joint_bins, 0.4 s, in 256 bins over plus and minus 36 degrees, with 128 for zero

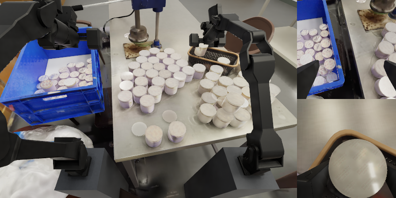R joints 5 143 134 -45 1 5, 621 -252 100, 59 3 -80, 0 -100 -4, 63. L joints 0 71 73 -44 -1 0, 353 301 270, 75 1 -67, 1 -100 -1, 86. Camera -139 55 552, 63 0 -77, 0 -100 -1

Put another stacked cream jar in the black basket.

128 137 128 130 128 128 172 128 128 128 128 128 128 255
